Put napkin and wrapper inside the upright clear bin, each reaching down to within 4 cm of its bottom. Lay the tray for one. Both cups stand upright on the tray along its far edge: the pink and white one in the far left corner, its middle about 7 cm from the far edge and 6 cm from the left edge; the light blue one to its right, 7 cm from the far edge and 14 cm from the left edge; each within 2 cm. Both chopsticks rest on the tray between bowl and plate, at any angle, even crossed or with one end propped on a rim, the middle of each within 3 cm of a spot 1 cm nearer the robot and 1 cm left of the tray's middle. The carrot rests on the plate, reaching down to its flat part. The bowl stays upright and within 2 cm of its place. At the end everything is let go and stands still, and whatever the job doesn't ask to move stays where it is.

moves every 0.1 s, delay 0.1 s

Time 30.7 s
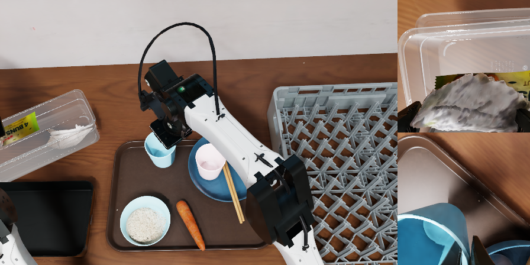C560 R477693358474595517575509566007 L367689356483597516590509543064

R500494500 L499496502
R500494500 L499497501
R500494500 L499498501
R500495500
R500495500 L499498501
R500495500 L499498501
R500495500 L499498501
R500494500 L499498500
R500495500
R500495500
R500495500
R500495500
R500502501502500501500 L500510500496500500500
R500510501 L500522501493501500500
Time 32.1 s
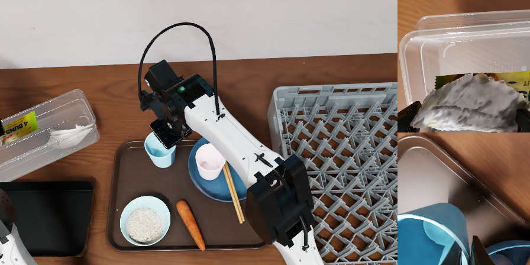C560 R477693358473595518575509566007 L367688356483597517590508543064

R502516499 L501533501492501502500
R502518498500500500500 L502538500492501504500
R502516498 L504537499492501507500
R502514498 L505539495490500507500
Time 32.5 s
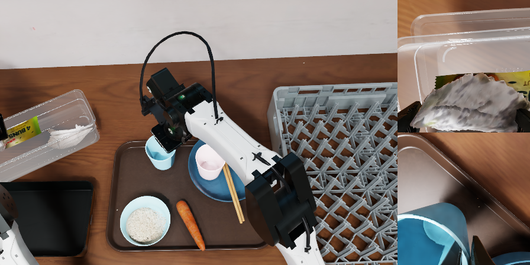C560 R477699359473594519575508566007 L365696357482597513590511543064

R502511498 L508534495490500506500
R502509499 L507530495492500505500
R502504499501500500528 L505521495494499504524
R502502499500500500528 L505515495495499503524
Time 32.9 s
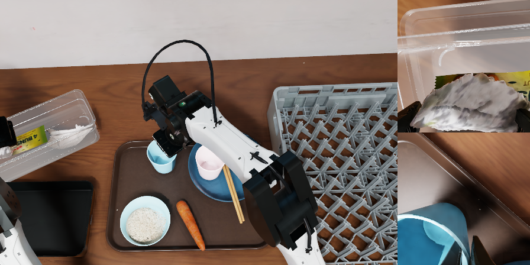C560 R477704358472594520575508566013 L366704357478597508590517540069

R502501498500500500514 L506511496496499502513
R501498499 L507510497496499501500
R502498499 L507510496496499501500
R502497499 L507510497496499501500
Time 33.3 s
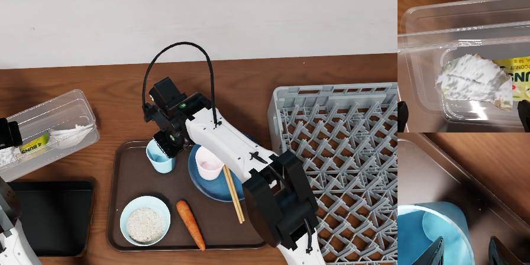C560 R477705358472594520575508566034 L365705356477597507590519540087

R503481497 L507491497500499500500
R505465496499500500500 L507473497504499500500
R509445493 L506449498510500499500
R509429496504500502500 L506425501516500499500
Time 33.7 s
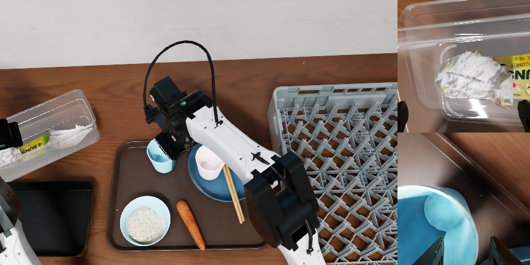C560 R479702355475596515575509565034 L366705356478597506590518540087

R507444499505500503500 L503430503516500500495
R513462495504504502500 L510436503516501501495
R524482485501508500500 L522450498511503499494
R533491476498511497500 L532457495509505497494
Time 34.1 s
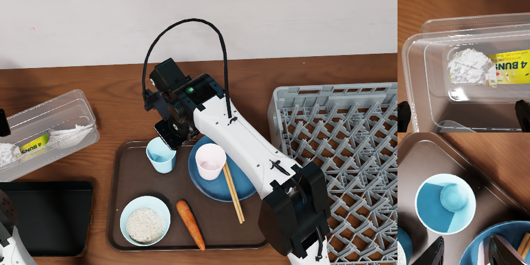C560 R482685352473595519576508565034 L367687356478596519590512542082

R536494476498512497500 L543470493505506497494
R537494478499513498500 L551481492503508497494
R538497479498513498500 L558490493501509497494
R531499485498511498500 L546493495501506498494
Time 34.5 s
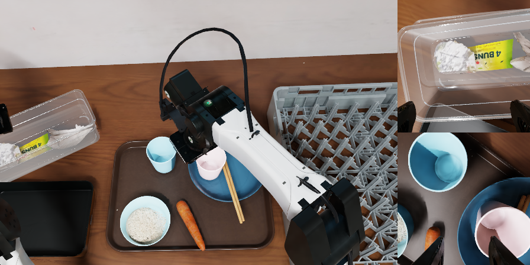C560 R492682343478595519582508557034 L377680355482595524592508537073

R530500485498511498500 L543491494501505499494
R532501482498511497500 L544491493502505499494
R536500478498512497500 L549490491502505499494
R530498485499510498500 L542490493502504499494
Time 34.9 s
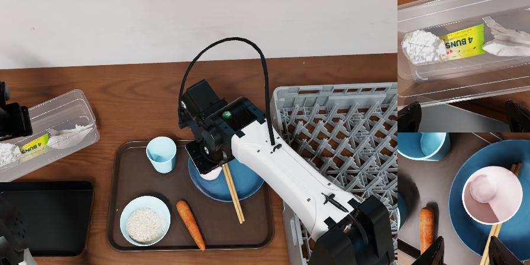C560 R501681336481596520587507549034 L390680354486596524595507530065

R530499484499510497500 L542490493502504498494
R533502481498511497500 L544492491501504498494
R537503476497512496500 L548493489501505498494
R531501482497510497500 L542493491501504498494
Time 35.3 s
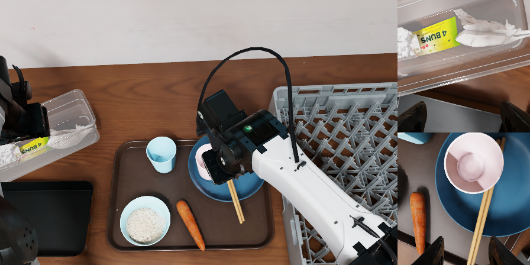C560 R510680330484596521591505541034 L402679353489596525597505523056

R530501482497510497500 L541493490501504498494
R532503480497511497500 L543494489501504498494
R537503475496512496500 L548494487500504498494
R530501481498510497500 L542493488501504498494
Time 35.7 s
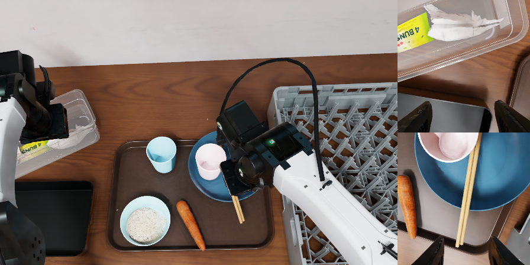C560 R519679323488597521594504533034 L415678353492596526599504517048

R527502484498509497500 L540494487500503498494
R527504483497509496500 L542495485500504498495
R530504480496510496500 L546496484499504498500
R525503485497509497500 L540495485500503498500
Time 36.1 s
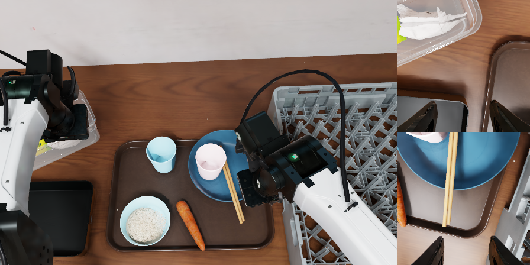C560 R527677317492597521597503525034 L428677352495596526599502510041

R521503488497507497500 L538495486500503498500
R518505490497506497500 L540495485500503498500
R518506489496506497500 L544495484499504498500
R516505491497505497500 L538495485499504499500
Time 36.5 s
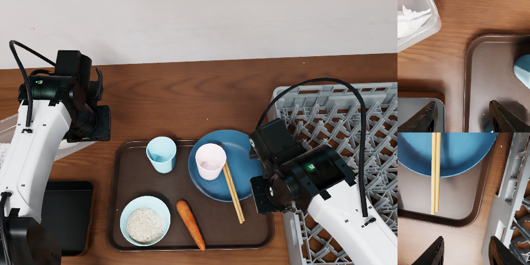C560 R532677313494598521598502519034 L440677351498597526600501503041

R512504495497504498500 L537494486500503499500
R508505497497503498500 L539493488501503498500
R507506498497503498500 L544492488501504498500
R506506498497502498500 L537492490501503498500
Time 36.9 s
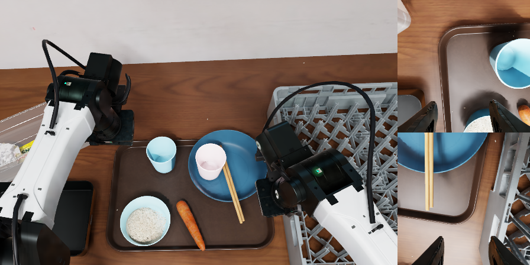C560 R534676312495598521599502517034 L453677348501597524600499497041

R506506498497502498500 L537491492501503498500
R506506498497502498500 L540493493501503498500
R506506498497502498500 L546496492500504498500
R506505498497502498500 L538499492499504498500
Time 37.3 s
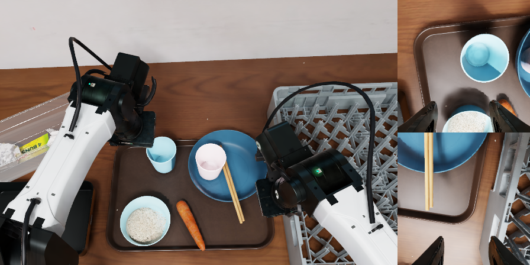C560 R534677312495598521599502517034 L465674347505597525600498490041

R506505498497502498500 L537500493499504498500
R505505499498502498500 L540499493499504498500
R504505499498501498500 L545499492500505498500
R504504499498501498500 L539499491499504498500
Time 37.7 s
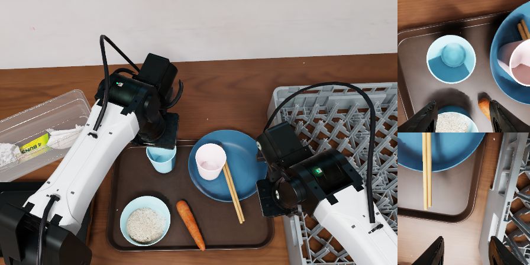C560 R535677311495598521599501516034 L477675346508597524599496484041

R504504500 L531507494499504498500
R503504500 L525513498499503498500
R503504500 L522517500500503499500
R503504499 L520518498499503499500
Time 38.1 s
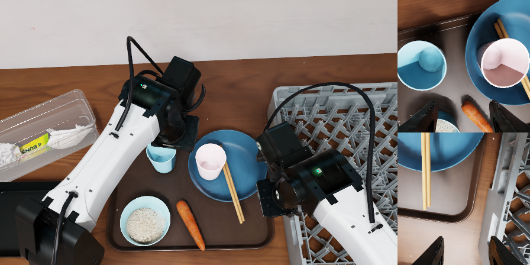C560 R535677311496598521599501516034 L486677346511597523597494478041

R503504500 L517516495498503500500
R503504500 L511518493497502500500
R503504500 L507519494498502501500
R503504499 L506519494498501501500
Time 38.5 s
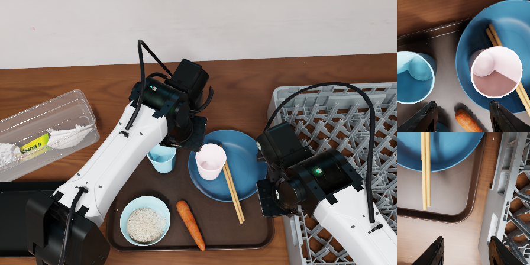C560 R535677311496598521599501516034 L490679348513596524597493476041

R503503500 L505518493497501501500
R503504499 L505518493497501501500
R503504499 L505520493497502502500
R503504500 L504518492497502502500
